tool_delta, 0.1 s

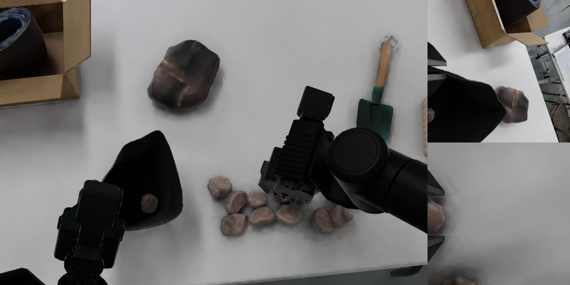R 120 1011 251, 0 100 0, 94 0 -34, 47. L -168 878 211, -3 65 76, 96 23 -15, 9. Camera 1031, 0 95 31, 100 0 0

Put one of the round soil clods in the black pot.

R498501506500500500459 L500500500500500500491
